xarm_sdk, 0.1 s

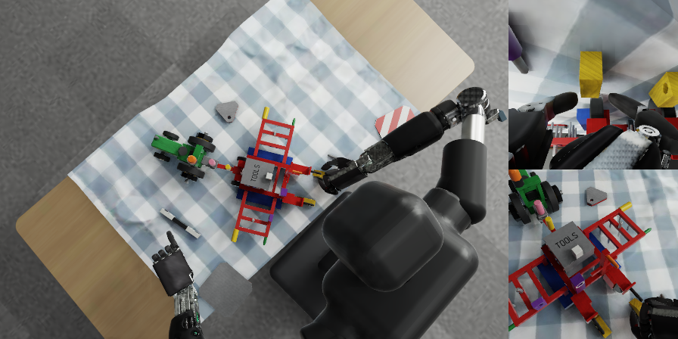R 220 -99 30, 57 33 -75, -50 87 0, 31, tips 17 23 145, -1 79 140, -2 40 81, -17 39 79, -33 39 78. L 382 325 144, 64 -29 -71, 56 -45 69, 43, tips 6 20 147, 21 85 138, 14 40 79, 28 40 75, 44 41 72. Camera 292 112 1104, 7 -7 -99, -70 -72 0
right.set_servo_cartesian([219.5, -98.6, 29.8, 180.0, 41.3, -150.3])
right.set_gripper_position(271)
right.move_thumb(16.5, 23.5, 145.3)
right.move_index(-0.9, 78.7, 139.6)
right.move_middle(-2.1, 39.9, 81.3)
right.move_ring(-16.7, 38.9, 79.2)
right.move_little(-33.1, 39.4, 78.4)
left.set_servo_cartesian([381.8, 325.2, 143.9, 135.8, -7.0, 58.2])
left.set_gripper_position(378)
left.move_thumb(6.4, 20.0, 146.9)
left.move_index(21.5, 85.2, 137.6)
left.move_middle(13.7, 40.4, 79.0)
left.move_ring(28.0, 39.8, 75.2)
left.move_little(44.2, 40.5, 72.0)

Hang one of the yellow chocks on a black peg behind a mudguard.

right.set_servo_cartesian([220.2, -97.9, 25.8, 179.8, 41.4, -150.3])
right.set_gripper_position(248)
right.move_index(-0.9, 78.4, 139.5)
left.set_servo_cartesian([381.7, 324.9, 143.8, 135.8, -7.0, 58.2])
left.set_gripper_position(423)
left.move_thumb(6.4, 20.1, 146.9)
left.move_index(21.4, 84.6, 137.5)
